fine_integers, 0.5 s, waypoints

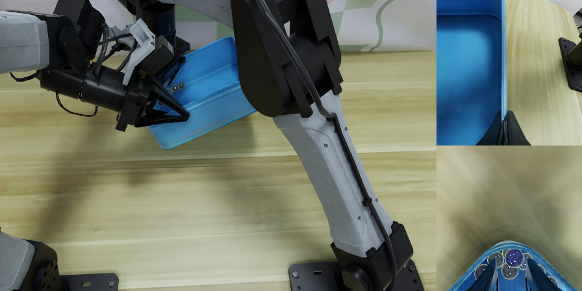R 379 73 44, 3 7 -100, 82 -57 -2, 23. L 240 30 132, -8 -89 -45, -92 -10 37, 3. Camera -84 1 550, 53 -5 -84, -5 -100 3
37934,7264,4412,-27440,-14249,-893,2347,24021,3000,13202,17084,-12182,6540,286

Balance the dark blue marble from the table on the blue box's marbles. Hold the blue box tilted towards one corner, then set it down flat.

37910,7185,4436,-27443,-14100,-838,1954,24039,2997,13222,17074,-12190,6550,0
